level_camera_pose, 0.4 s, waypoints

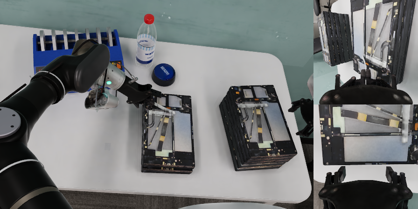R 525 775 461, -20 98 1, -11 -3 99, 70. L 92 795 504, 75 67 -1, -67 75 0, 1. Camera 932, 11 84 53, 99 -13 0
R631694365480598501489497599070 L523699376575567499433575500001

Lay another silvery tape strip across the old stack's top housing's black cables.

R615694363479598500491498600070 L522707376546589498411546501000
